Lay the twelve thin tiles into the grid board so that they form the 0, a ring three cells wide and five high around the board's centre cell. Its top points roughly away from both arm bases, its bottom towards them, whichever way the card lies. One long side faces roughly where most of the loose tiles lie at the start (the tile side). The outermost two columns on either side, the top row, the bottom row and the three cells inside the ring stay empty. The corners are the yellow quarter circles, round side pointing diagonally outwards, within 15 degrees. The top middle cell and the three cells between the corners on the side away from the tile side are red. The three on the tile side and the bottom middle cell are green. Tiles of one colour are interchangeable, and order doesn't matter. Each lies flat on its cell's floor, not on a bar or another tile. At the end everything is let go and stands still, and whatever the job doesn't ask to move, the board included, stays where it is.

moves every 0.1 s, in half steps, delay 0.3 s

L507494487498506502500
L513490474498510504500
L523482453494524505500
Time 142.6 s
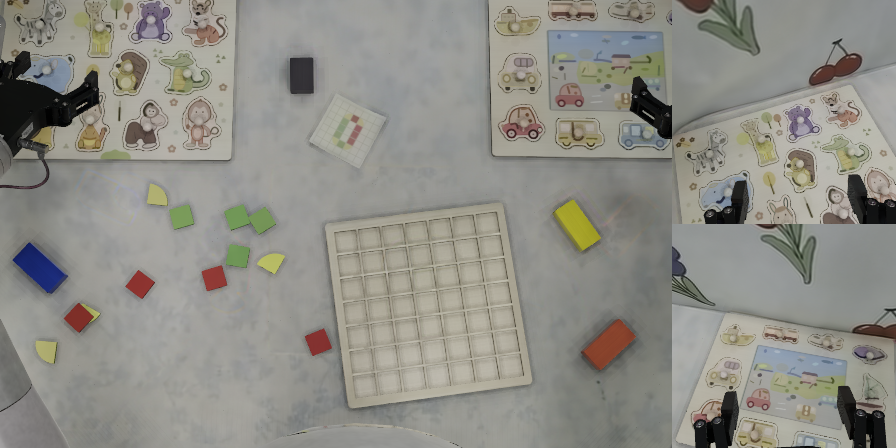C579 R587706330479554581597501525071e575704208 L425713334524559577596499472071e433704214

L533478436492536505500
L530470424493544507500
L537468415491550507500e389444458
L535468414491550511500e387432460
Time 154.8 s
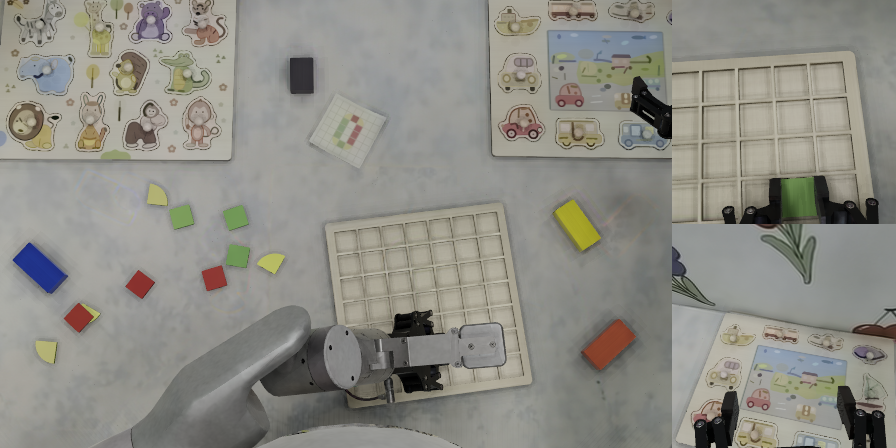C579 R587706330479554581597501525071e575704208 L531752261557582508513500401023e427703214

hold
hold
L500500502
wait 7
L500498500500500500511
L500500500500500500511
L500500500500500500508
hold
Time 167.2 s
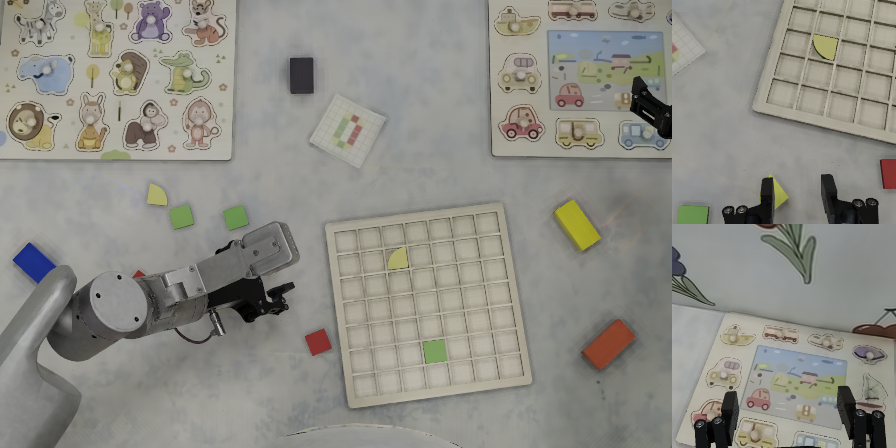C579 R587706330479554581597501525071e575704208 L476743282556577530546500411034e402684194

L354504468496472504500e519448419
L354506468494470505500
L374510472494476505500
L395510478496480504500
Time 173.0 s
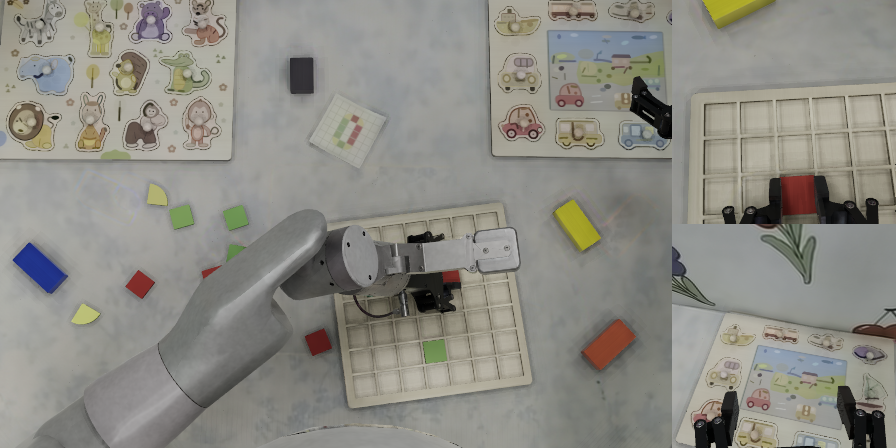C579 R587706330479554581597501525071e575704208 L534751284557582508513500401023e435703231

hold
hold
L502504498
hold
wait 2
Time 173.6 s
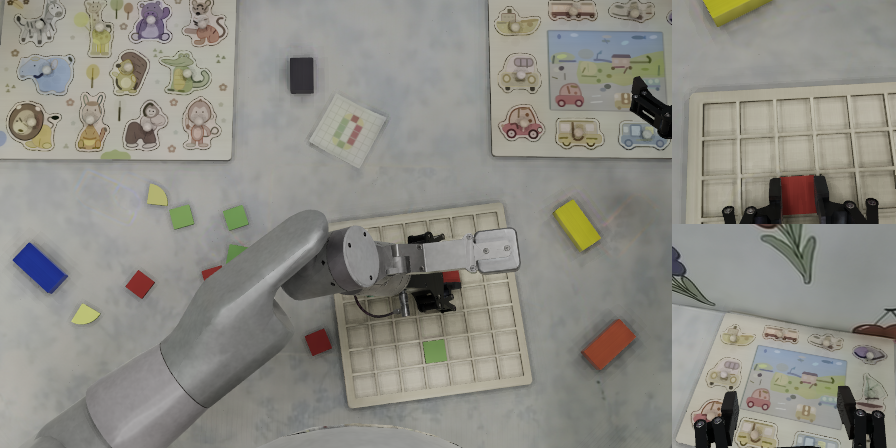C579 R587706330479554581597501525071e575704208 L535751284557582508514500401023e435703231

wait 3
L500500500500502500514
L500500500500502500511
L498500500500500500507
hold
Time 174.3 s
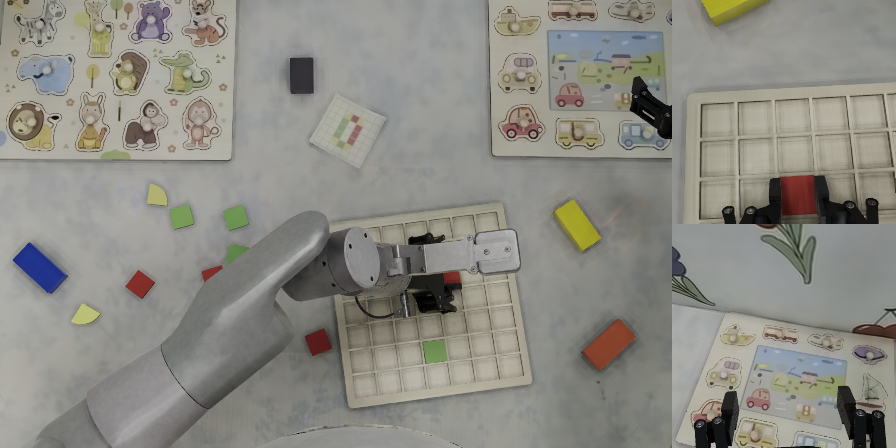C579 R587706330479554581597501525071e575704208 L535752284557582508513500401026e435703231

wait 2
L494480501
L488462499500498498500
L452456499502492496500
L417462493500486496500
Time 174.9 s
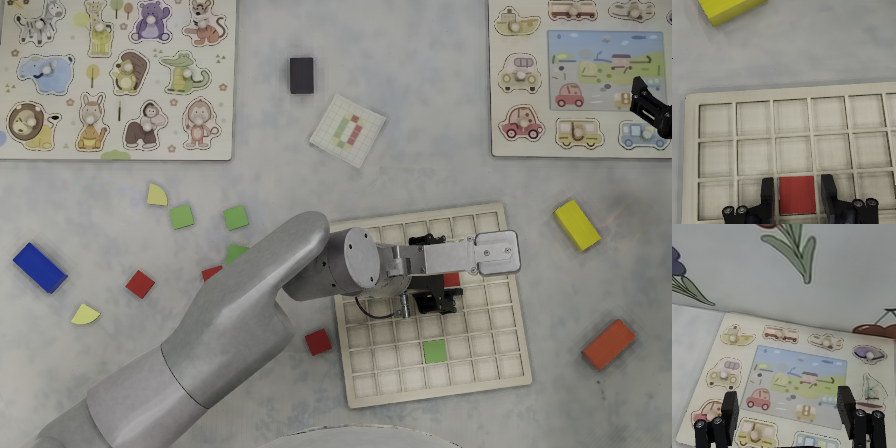C579 R587706330479554581597501525071e575704208 L535751283557582507513500401034e434703230

L382484487500482498500
L367496485500480498500
L359504484500480498500e425466386
L359502484502480496500e435456383
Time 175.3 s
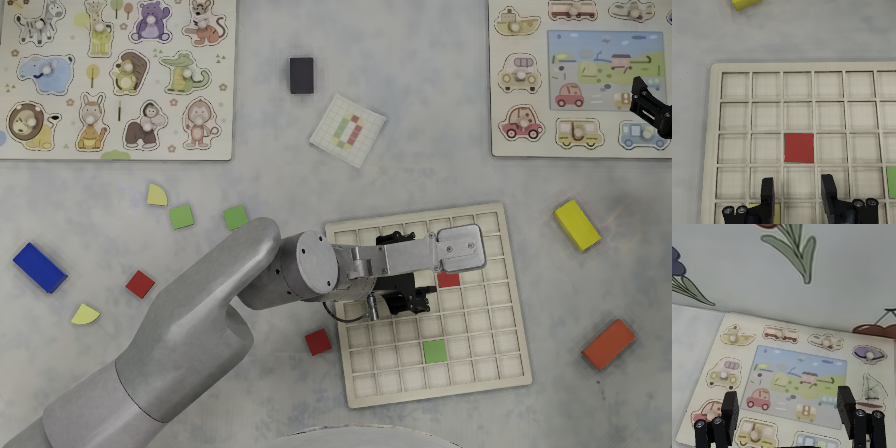C579 R587706330479554581597501525071e575704208 L523743283558580512520500402034e425701224

L359506480500478496500
L355508482500478500500
L357506482500480500500
L357504482500480498500
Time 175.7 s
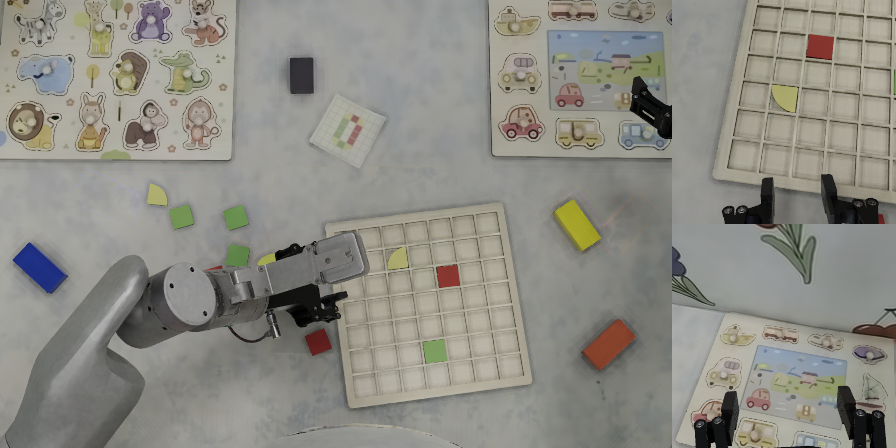C579 R587706330479554581597501525071e575704208 L492743280559578522535500406034e409692201

L355506482500480498500
L353508480500478500500
L355508480500478500500
L357506480500480498500
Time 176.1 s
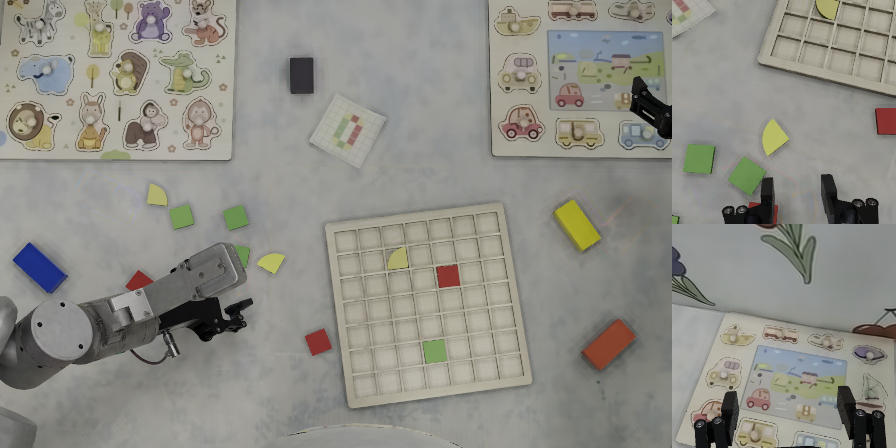C579 R587706330479554581597501525071e575704208 L464742278557576531548500412034e402679184

L375510484500482498500
L394512488500484500500e518496478
L430520490500488498500e517506488
L453528495500490500500
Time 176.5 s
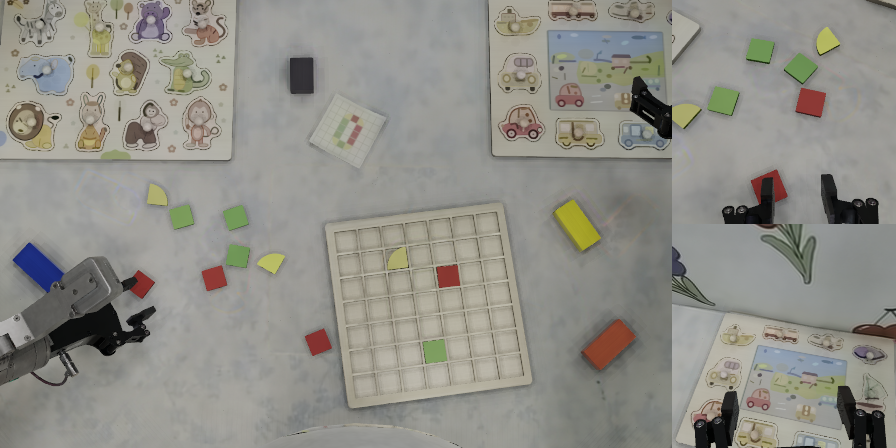C579 R587706330479554581597501525071e575704208 L436743275554575540559501419034e403671174

L478526498
L492518501
L498508500
hold
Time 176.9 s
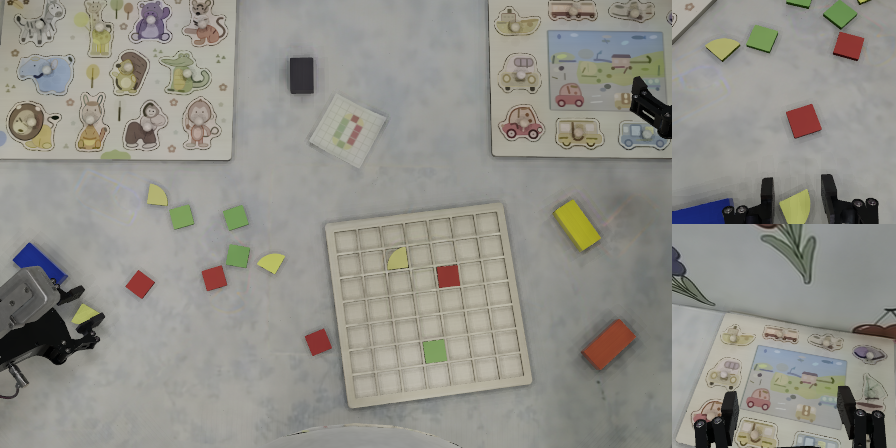C579 R587706330479554581597501525071e575704208 L426748274551575543564500423034e404671172

hold
hold
L498514500500502500500
L498526498500506500500
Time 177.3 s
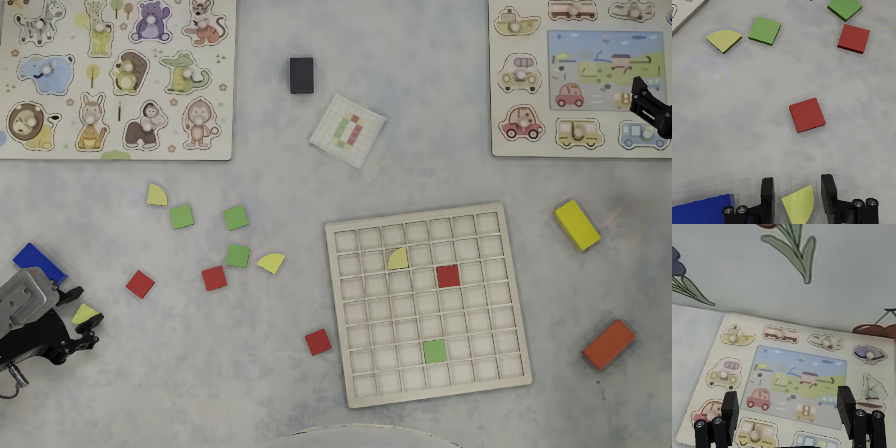C579 R587706330479554581597501525071e575704208 L426749274551574543564500423034e404672173

L500524498
L500516500
L500510500
L500506502
hold
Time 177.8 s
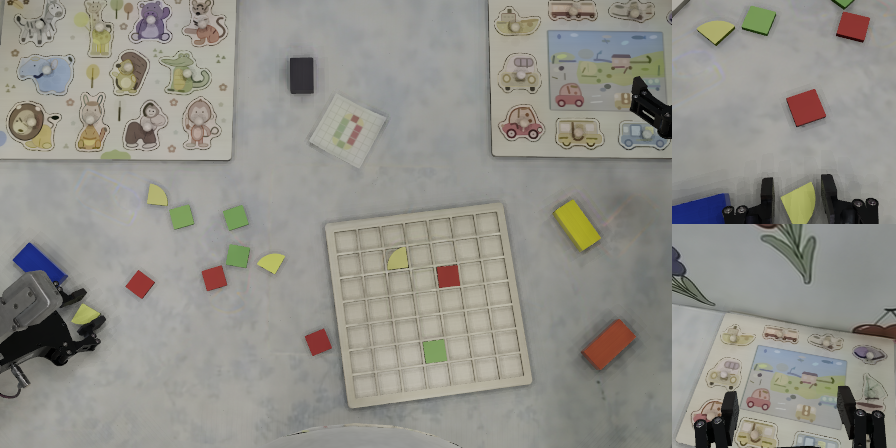C579 R587706330479554581597501525071e575704208 L426753273552574541562500421034e404673174

hold
L498502498500500500486
L498502498500500500486
L500500500500500500491
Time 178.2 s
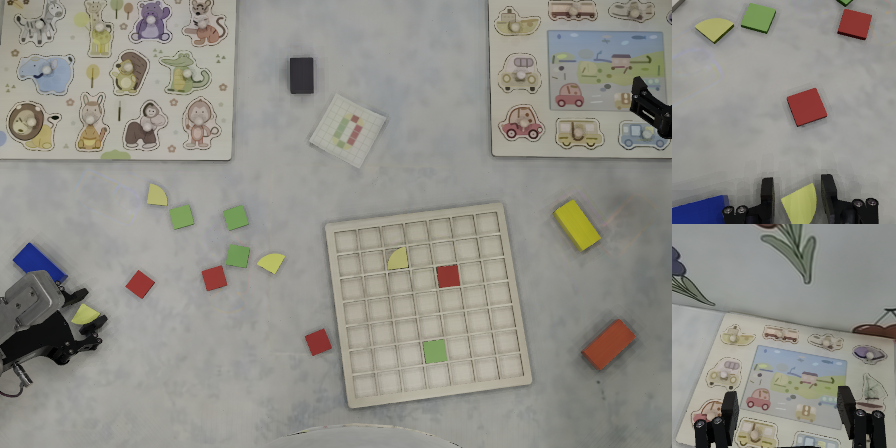C579 R587706330479554581597501525071e575704208 L426753274552574542562500421034e404673174

hold
hold
hold
L500494500
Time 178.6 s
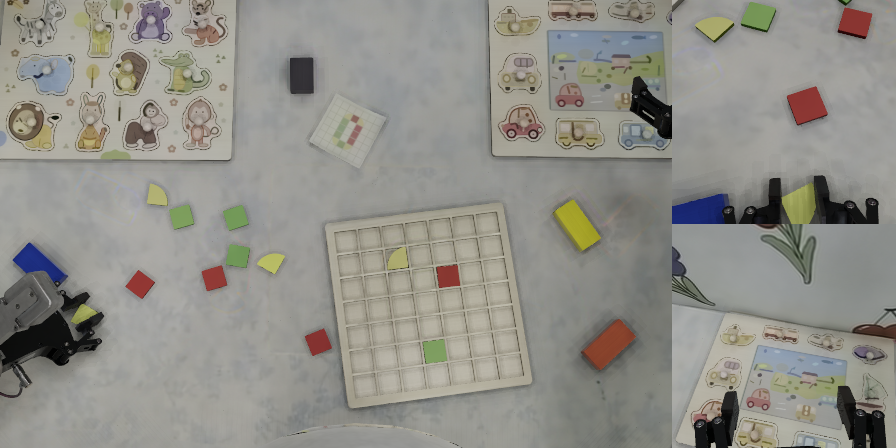C579 R587706330479554581597501525071e575704208 L425754273552574542562500421023e404673174

L500488500
L500490500
L500496498
hold
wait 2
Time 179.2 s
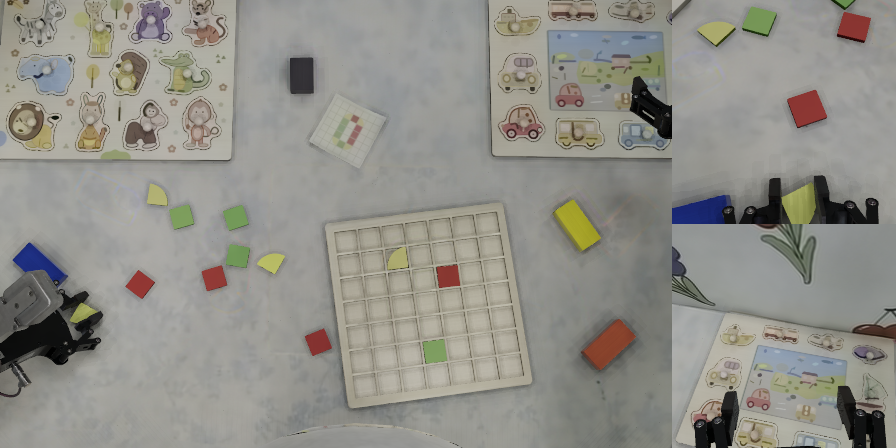C579 R587706330479554581597501525071e575704208 L426752273552574542562501421023e404673174

hold
L506482499500502498500
L510464499500504500500
L542456495500514500500
L573456490500524500500
L605474486500530500500
L623492482500532500500
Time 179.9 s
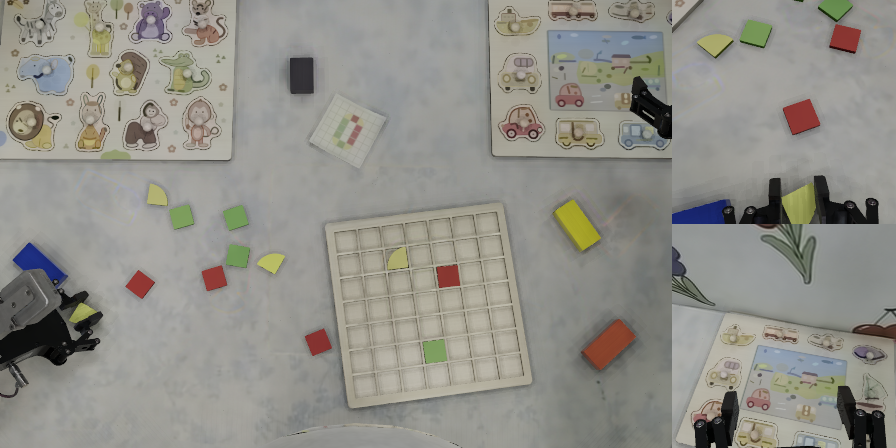C579 R587706330479554581597501525071e575704208 L429746273554574539558500419023e403671174

L633498483500532500500
L631498485502532500500
L631496487502534498500
L631496487500534498500
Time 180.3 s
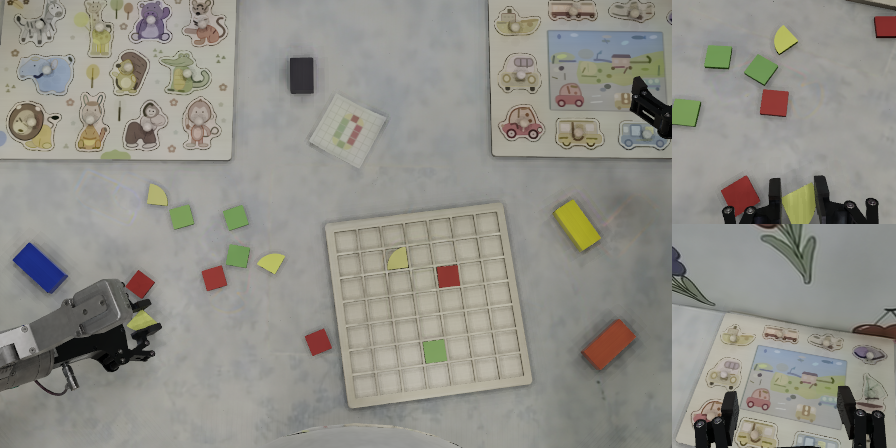C579 R587706330479554581597501525071e575704208 L452744269561575526540500408023e400672178

L631494487502534500500e514560569
L633494487502534498500e526564572
L636492489502532496500
L632494491502532498500
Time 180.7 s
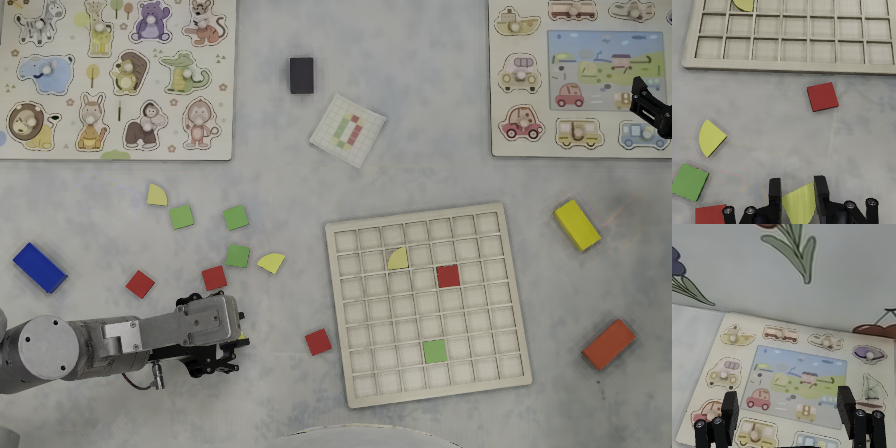C579 R587706330479554581597501525071e575704208 L478744265565575511517499401023e400681190

L634494489502532498500
L634494489502532498500
L614508489502530498500e553536597
L592520494502524500500e542522588
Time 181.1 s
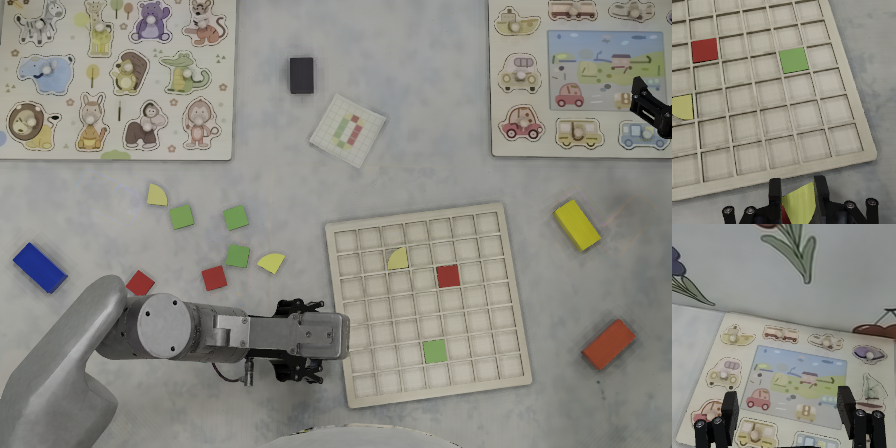C579 R587706330479554581597501525071e575704208 L505744262566575495494499400023e409693206

L552532498502518502500
L534532500502512500500
L514528502
L508516501500504500500e496496521
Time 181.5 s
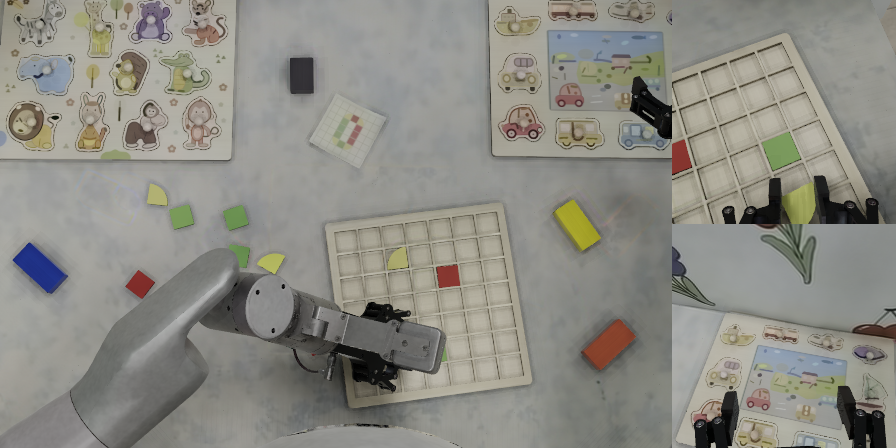C579 R587706330479554581597501525071e575704208 L524747260565574484476500403023e418699220

L502508502e492494519
L496504504
hold
L500502502502500500507
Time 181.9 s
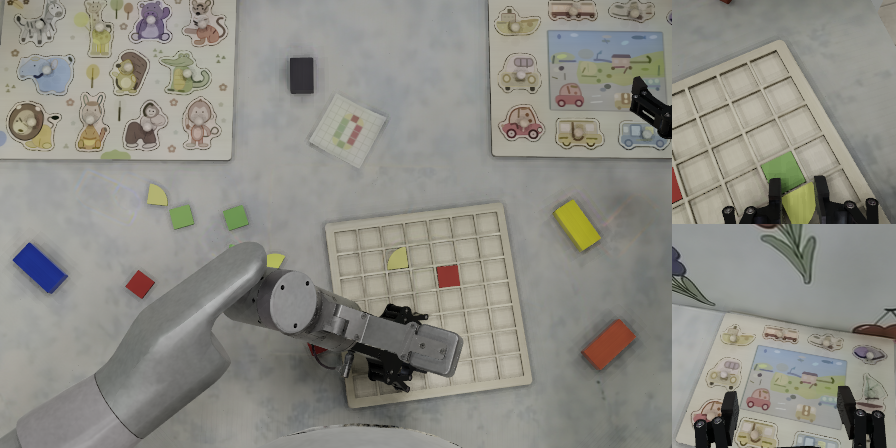C579 R587706330479554581597501525071e575704208 L525751260565574482473500404023e420700224

hold
hold
hold
L498502500
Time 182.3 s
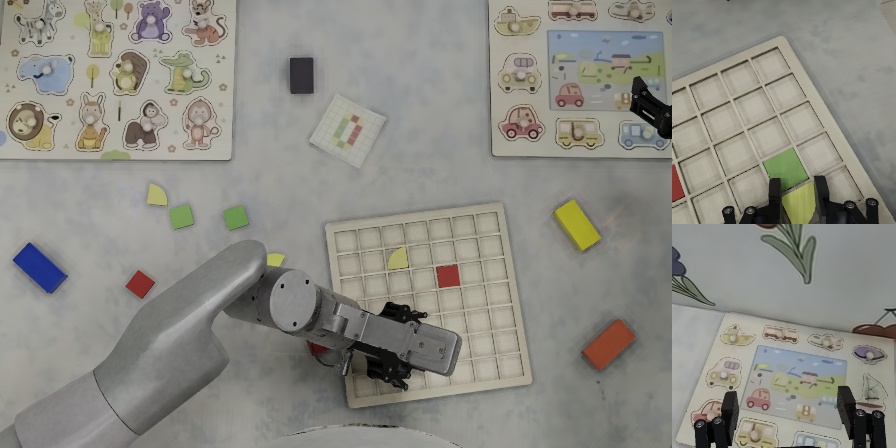C579 R587706330479554581597501525071e575704208 L525751260565574482473500404023e419700225

L496504502500498500500
L498502500
hold
hold
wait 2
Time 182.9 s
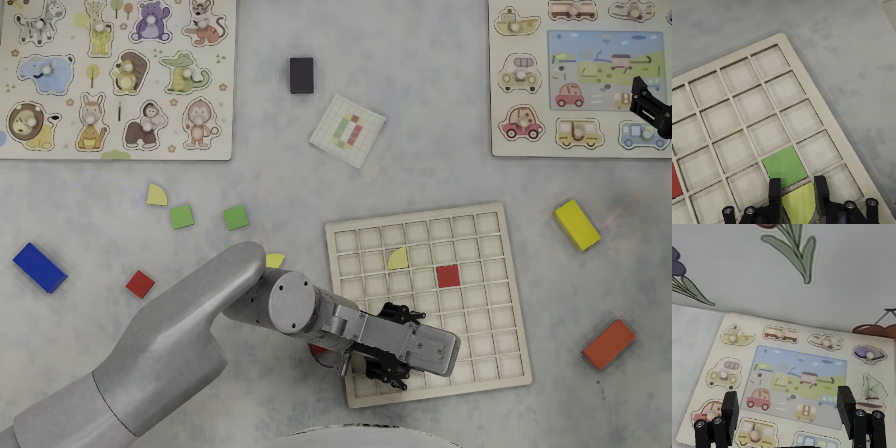C579 R587706330479554581597501525071e575704208 L525752260565574482473500404023e419699224

hold
L500500502
L500498502
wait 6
L500500500500498500514
L500500500500498500510
L500502500500500500506
hold
hold
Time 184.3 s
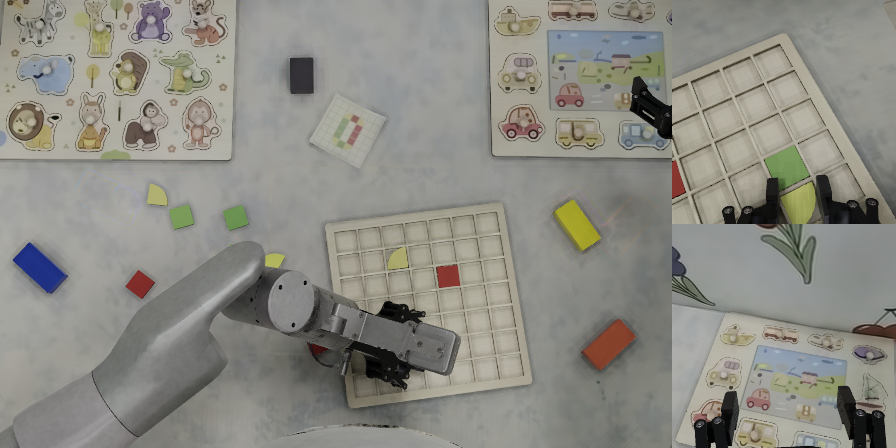C579 R587706330479554581597501525071e575704208 L525751260565574483474500403034e419699224

hold
L494482501500496500500
L490466501500492502500
L459458509500478502500
L430460518500468502500
L396480524500458504500e427458428
